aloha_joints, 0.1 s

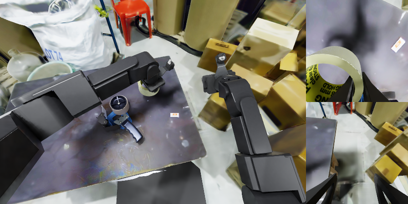R joints -3 9 2 -101 -4 5 53, 569 -227 144, 77 2 -64, 13 -98 12, 64. L joints 46 -16 -69 77 49 -4 -77, 551 15 105, 6 -14 -99, -86 -52 2, 14. Torso joints 20. Base. Camera 212 24 613, 48 0 -88, -4 -100 -2
[0.803, -0.279, -1.208, 1.349, 0.855, -0.071, -1.351, 0.14, -0.050, 0.162, 0.039, -1.761, -0.062, 0.090, 0.921, 0.64, 0.020, 0.000, 0.000, 0.000]

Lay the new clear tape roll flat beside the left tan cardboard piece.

[0.849, -0.354, -1.229, 1.415, 0.918, -0.008, -1.354, 0.00, -0.016, 0.162, 0.063, -1.814, -0.072, 0.107, 0.969, 0.66, 0.020, 0.000, 0.000, 0.000]
